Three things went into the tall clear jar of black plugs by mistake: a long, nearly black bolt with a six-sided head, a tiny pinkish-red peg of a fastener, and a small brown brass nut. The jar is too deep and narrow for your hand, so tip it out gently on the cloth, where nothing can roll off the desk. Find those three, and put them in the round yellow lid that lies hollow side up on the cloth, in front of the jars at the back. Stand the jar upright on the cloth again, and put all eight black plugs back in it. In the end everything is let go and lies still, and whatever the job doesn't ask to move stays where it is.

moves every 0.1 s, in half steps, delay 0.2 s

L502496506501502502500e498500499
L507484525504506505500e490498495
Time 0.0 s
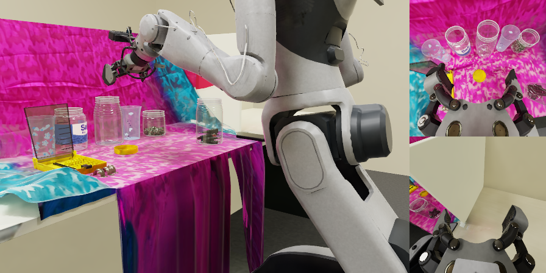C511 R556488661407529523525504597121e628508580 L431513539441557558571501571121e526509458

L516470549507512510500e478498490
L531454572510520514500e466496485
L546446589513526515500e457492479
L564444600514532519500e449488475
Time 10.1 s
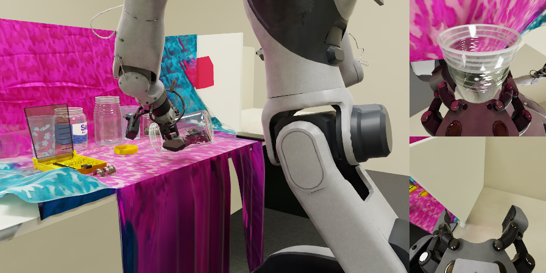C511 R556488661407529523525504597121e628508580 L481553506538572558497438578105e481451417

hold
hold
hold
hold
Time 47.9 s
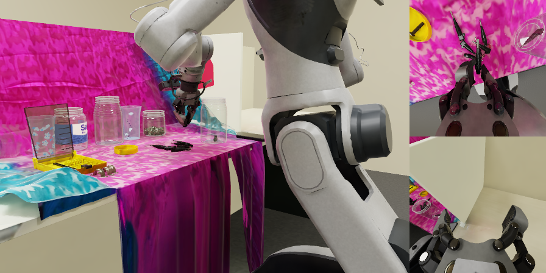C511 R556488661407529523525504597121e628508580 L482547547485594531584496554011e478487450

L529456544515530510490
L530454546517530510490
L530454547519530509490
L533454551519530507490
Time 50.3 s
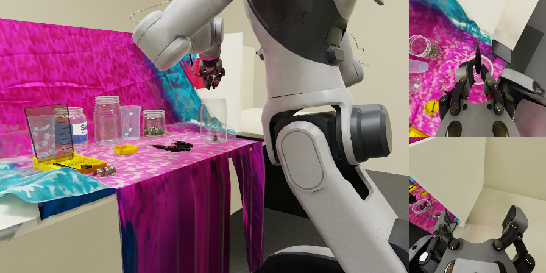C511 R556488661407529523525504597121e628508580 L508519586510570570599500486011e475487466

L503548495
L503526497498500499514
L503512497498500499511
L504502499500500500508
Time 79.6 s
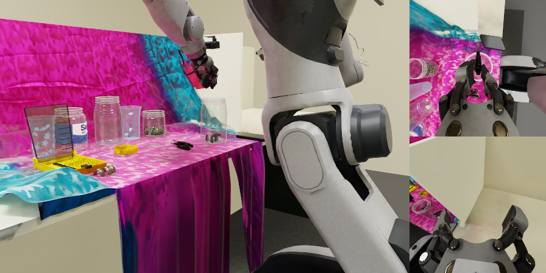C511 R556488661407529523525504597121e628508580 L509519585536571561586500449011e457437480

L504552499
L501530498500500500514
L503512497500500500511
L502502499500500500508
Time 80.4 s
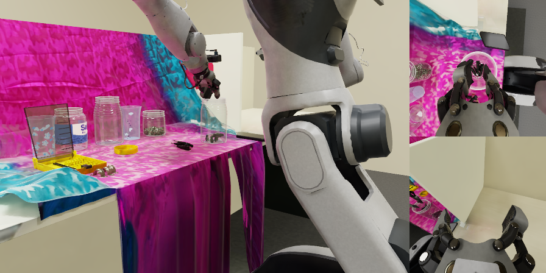C511 R556488661407529523525504597121e628508580 L510529585536571561586500449021e457442484

L487456489498502501500
L464460477497512503500
L448474465495520506500
L446490470494514508500
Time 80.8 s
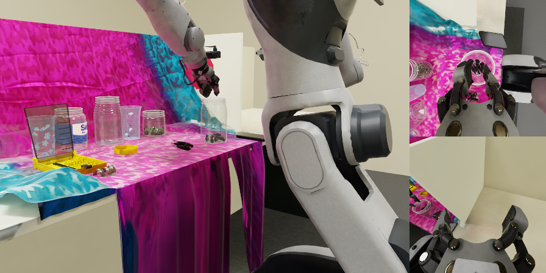C511 R556488661407529523525504597121e628508580 L508525583539572558584498446021e457439482

L446504472495516510500
L445514462492524509500e499498482
L448514471494516508500e498502486
L454518478495516510500
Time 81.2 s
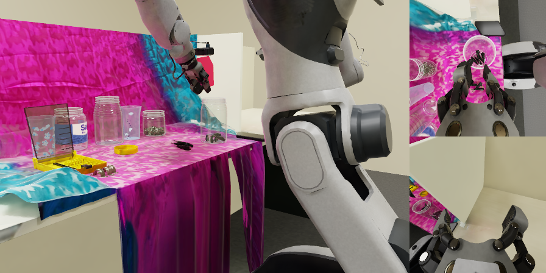C511 R556488661407529523525504597121e628508580 L498524574544577546573499432021e456434478

L458526469493526510500
L452534470493530512500
L457538473494530514500
L466542476494528514500
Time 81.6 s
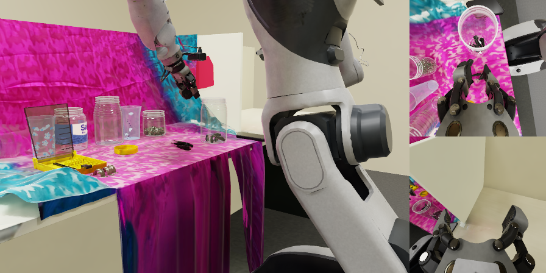C511 R556488661407529523525504597121e628508580 L491528569545581537562501422021e456435478

L471546477493528512500
L473546479493530512500
L473548479494530514500e508500543
L474548481494530514495e512494549
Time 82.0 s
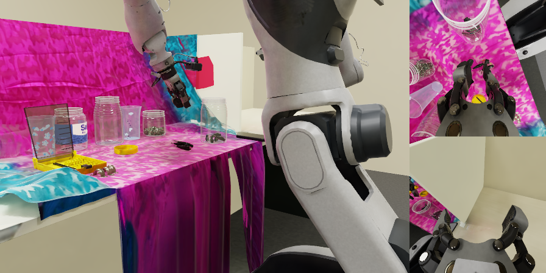C511 R556488661407529523525504597121e628508580 L483538563543588521540503408021e457437484

L471544479494530514495
L480526487496518509500
L487524489496514507500
L486526487496516507500e513486538
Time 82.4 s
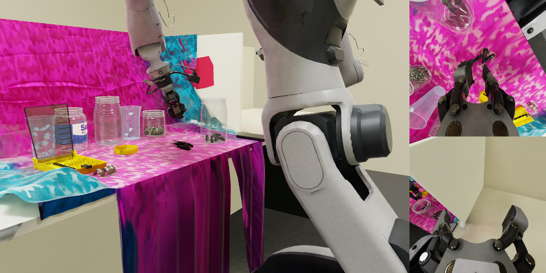C511 R556488661407529523525504597121e628508580 L479546560539592511523502403017e459437491

L486524487496516507500e516482541
L482518489496514509500
L486514494498510507500
L492512494499508504500
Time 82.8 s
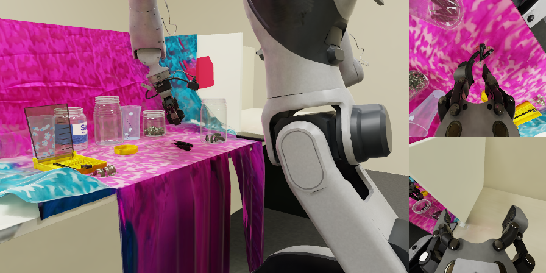C511 R556488661407529523525504597121e628508580 L477551557534594504511501401017e461436497

L492512494499508504500e512490526
L492514494499508502500e515488529
L488510493497508505500
L488508495497506505500
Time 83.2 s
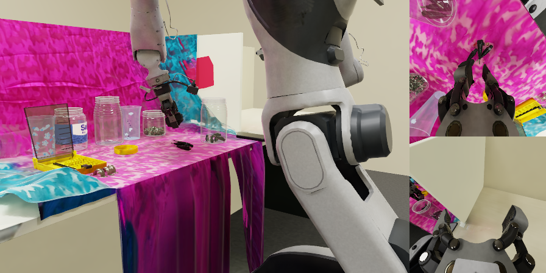C511 R556488661407529523525504597121e628508580 L476554556533594502504500400017e462436500

L496502499
hold
hold
hold
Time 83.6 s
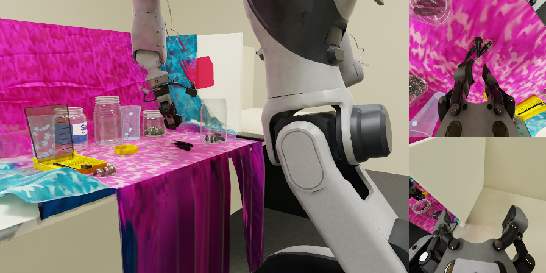C511 R556488661407529523525504597121e628508580 L475555555531595500502499400017e464436502

L498528499
L498556499500498500500
L501566496
L503560495
L501536498500498500491
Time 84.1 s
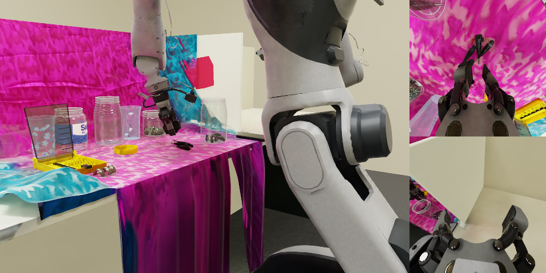C511 R556488661407529523525504597121e628508580 L474563555531595500503499400017e464441504

L501514498500500500491
L499502502500500500493
hold
L500502500500500500495e505494509
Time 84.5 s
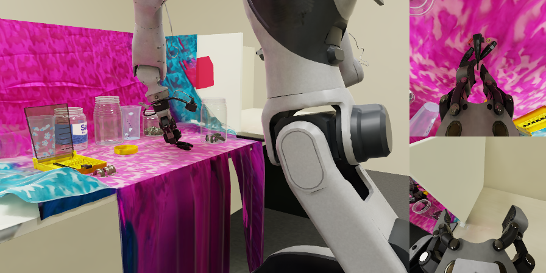C511 R556488661407529523525504597121e628508580 L474568555531595500503500400005e465446505

Le505494509
hold
hold
hold
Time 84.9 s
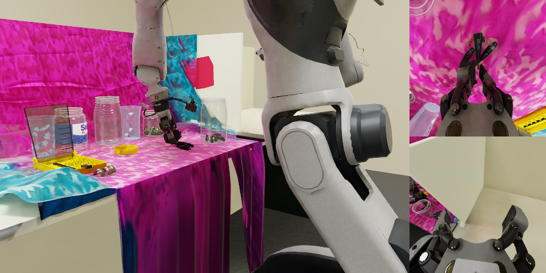C511 R556488661407529523525504597121e628508580 L474568555531595500503499400003e466444506

L500474500
L500450500
L500418506500492506498
L505398511499484513498
L511396518499480519498
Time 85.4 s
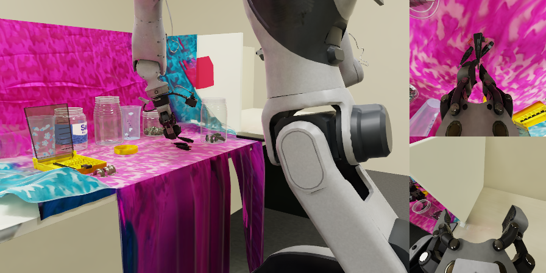C511 R556488661407529523525504597121e628508580 L474560554529596500506498400003e465437504

L513406517498476521498e516404497
L517410514496476522498e529406506
L509412510494476523498
L518412518496476522498
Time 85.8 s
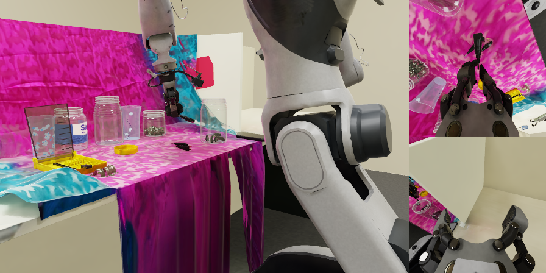C511 R556488661407529523525504597121e628508580 L476542557516599501521498402003e466421502

L526412526497476524498
L547420539494478523498
L558426550493478521498
L569436557493482519498
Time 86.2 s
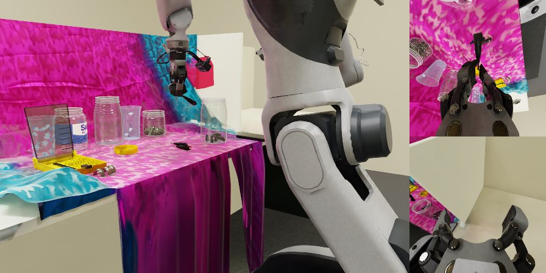C511 R556488661407529523525504597121e628508580 L480524561498600497543498410003e477404507

L568440562494482516498
L556454550496486514498
L541464540497490511498e530502525
L519482522500494506498e505508509
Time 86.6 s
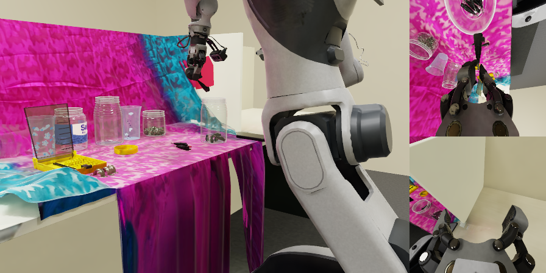C511 R556488661407529523525504597121e628508580 L494512572488599491554499416003e491398516

L512496511
hold
hold
hold
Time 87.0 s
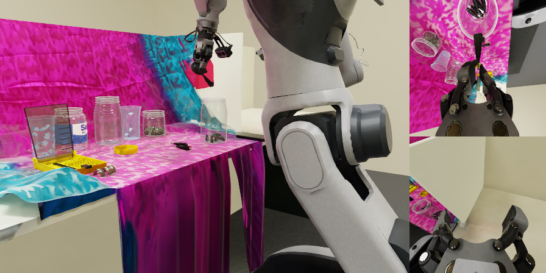C511 R556488661407529523525504597121e628508580 L496509574485598490556500417003e494398519

hold
L518510511
L534518524
L539540526e494548531
L532556524e482564530
L524542512
L513544502
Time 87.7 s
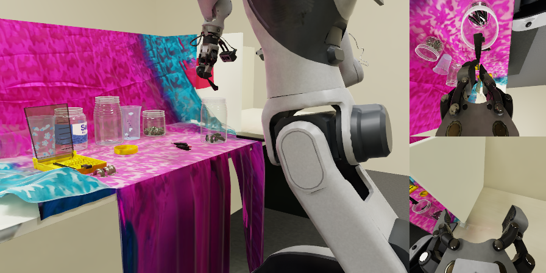C511 R556488661407529523525504597121e628508580 L501516579485598490557501418003e495404523

L501560502
L501566496e470566511
L499554496e464566504
L508530500499500496514
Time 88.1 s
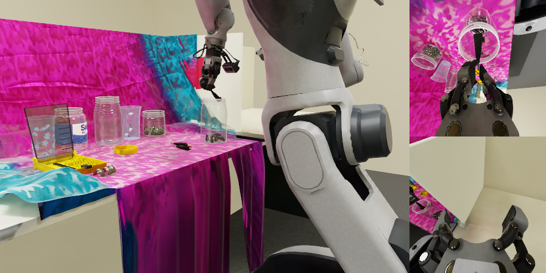C511 R556488661407529523525504597121e628508580 L503525580484598491556501417003e493412526

L504510501499500498511
L501500502500500500507
hold
hold
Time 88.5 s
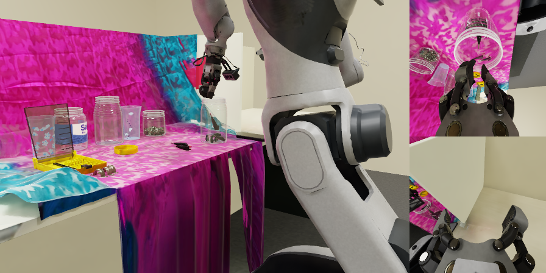C511 R556488661407529523525504597121e628508580 L503531580485598490556500417012e489419527

hold
L493474492500498500500
L487450483499494498500
L475458472504480499500
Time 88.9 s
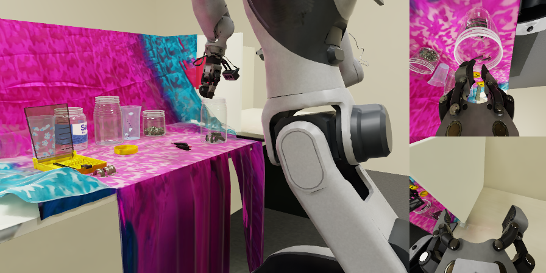C511 R556488661407529523525504597121e628508580 L503529579486598489557499418012e488418525

L470480463504466499500e452490456
L473500456501464498500e450504458
L478512459503464495500
L480518460503464495500
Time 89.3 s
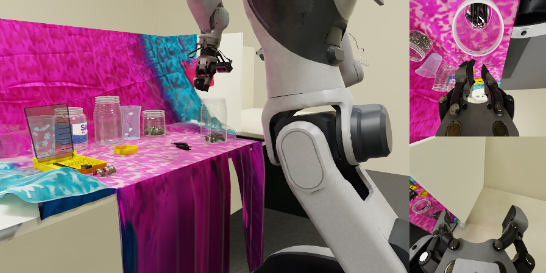C511 R556488661407529523525504597121e628508580 L497524572488599489572501431012e482414519

L476522461501462498500
L480526466501462498500
L480528468503462497500
L481530470504462499500
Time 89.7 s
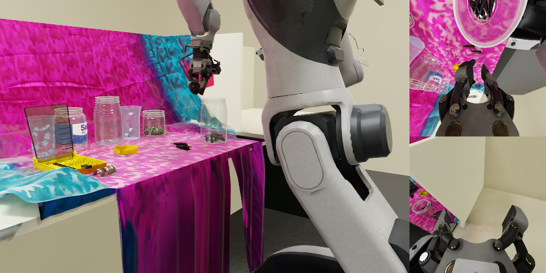C511 R556488661407529523525504597121e628508580 L493527566493599489587501450012e476415514

L483534471502464499500
L489536476502464499506
L488538479502462499506
L488540479504462499506e474538476
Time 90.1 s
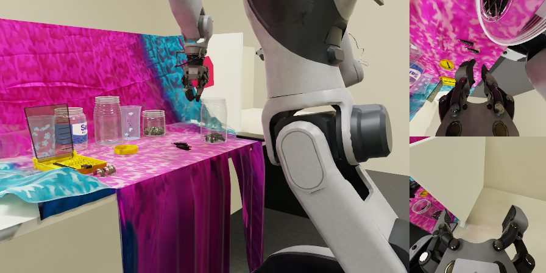C511 R556488661407529523525504597121e628508580 L489533562496600491597502476013e471419509

L488540479504462499500e473540472
L492540479503464497500
L493538481504464499500
L490538480504462499500
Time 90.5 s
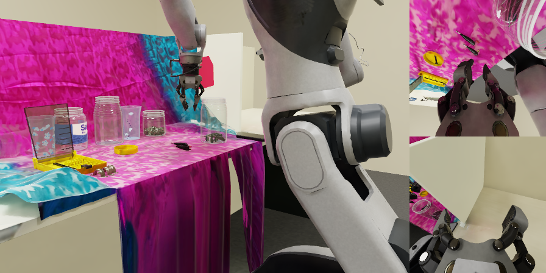C511 R556488661407529523525504597121e628508580 L486541558498600493600502504019e466426505

L492538479504464499500
L491538482504464499507
L493538481504464499507
L496524487502478499500
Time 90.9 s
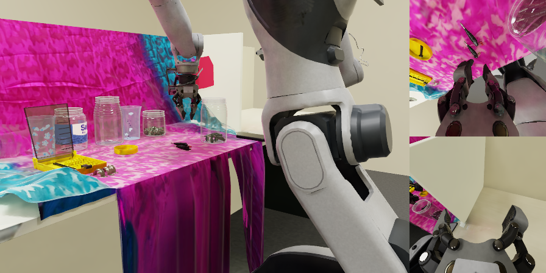C511 R556488661407529523525504597121e628508580 L483549554499600497594502534022e463433500

L497520490501482498500
L494520493502478499500
L491522490502478499500
L496514493502486499500
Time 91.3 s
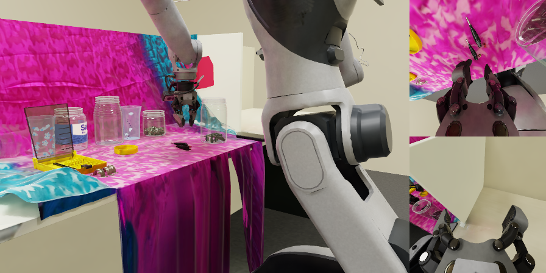C511 R556488661407529523525504597121e628508580 L482554552500600498588501547026e461438496

L496512493500488500500
L496512495502486499500
L494514495502486499500
L496514493502486499500
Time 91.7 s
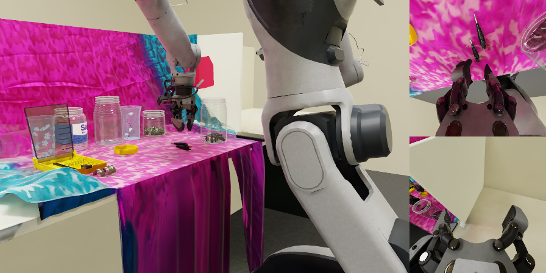C511 R556488661407529523525504597121e628508580 L481557550500600499582500557026e460442494

L496510495502488499500
L499506496e501496502
Le502492508
L495500497
